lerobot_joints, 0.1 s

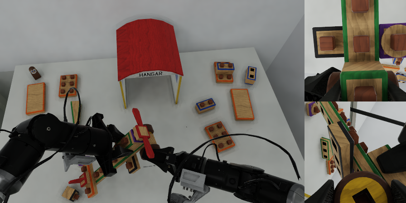R joints 44 73 -27 -37 -30 -75, 209 15 208, 44 85 -28, -8 35 93, 52. L joints -22 76 -57 -37 58 -107, 236 78 222, 10 -63 -77, 98 20 -3, 31. Camera 31 36 772, 50 -6 -86, -11 -99 0
{"right_j1.pos": 44.1, "right_j2.pos": 73.2, "right_j3.pos": -27.3, "right_j4.pos": -37.5, "right_j5.pos": -30.4, "right_j6.pos": -74.9, "right_grip.pos": 55, "left_j1.pos": -22.2, "left_j2.pos": 75.9, "left_j3.pos": -57.4, "left_j4.pos": -37.4, "left_j5.pos": 58.2, "left_j6.pos": -107.2, "left_grip.pos": 33}

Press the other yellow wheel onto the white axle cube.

{"right_j1.pos": 44.1, "right_j2.pos": 73.2, "right_j3.pos": -27.1, "right_j4.pos": -36.8, "right_j5.pos": -30.9, "right_j6.pos": -75.4, "right_grip.pos": 67, "left_j1.pos": -22.2, "left_j2.pos": 75.8, "left_j3.pos": -57.4, "left_j4.pos": -38.0, "left_j5.pos": 58.2, "left_j6.pos": -107.2, "left_grip.pos": 0}
